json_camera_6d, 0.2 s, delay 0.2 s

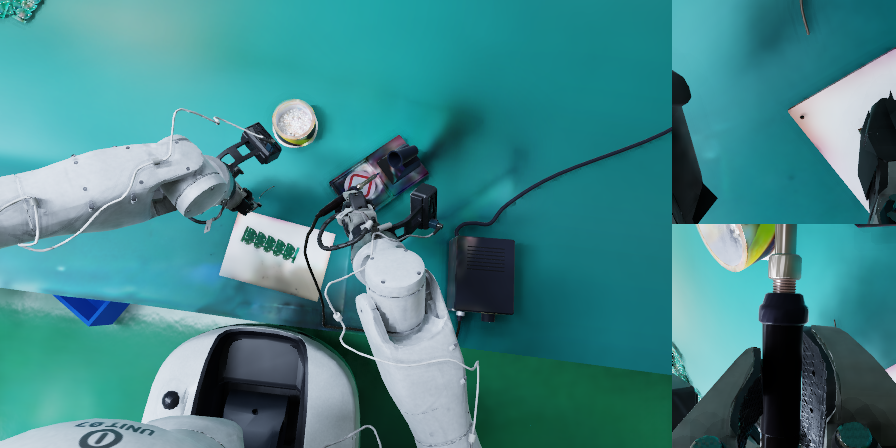R 24 -45 815, -21 -57 80, 13 79 60, 14. L -180 -59 909, 14 3 99, 66 74 -12, 59. Camera 945, 0 -17 -99
{"right": {"position": [0.024, -0.045, 0.815], "rotation": [0.969, -0.230, 0.096, 0.129, 0.792, 0.596], "gripper": 0.014}, "left": {"position": [-0.180, -0.059, 0.909], "rotation": [0.734, -0.674, -0.083, 0.664, 0.738, -0.122], "gripper": 0.059}}

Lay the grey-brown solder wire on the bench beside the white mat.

{"right": {"position": [0.040, -0.077, 0.825], "rotation": [0.992, -0.087, 0.091, 0.015, 0.800, 0.600], "gripper": 0.000}, "left": {"position": [-0.230, -0.036, 0.865], "rotation": [0.697, -0.664, -0.270, 0.657, 0.743, -0.128], "gripper": 0.061}}
